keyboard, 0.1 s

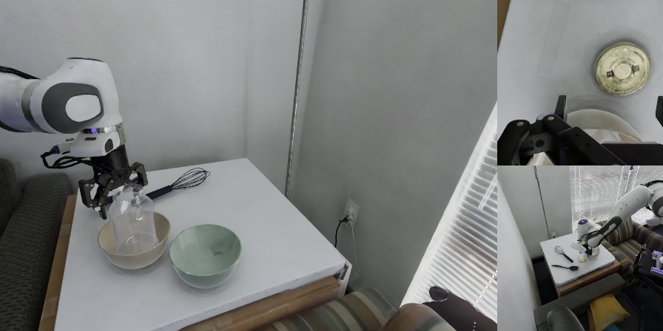R -289 426 558, 7 100 -7, 67 0 74, 82. Camera 498, 2 46 89, 100 -5 0

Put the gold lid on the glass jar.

> d2 f4 w2 e1
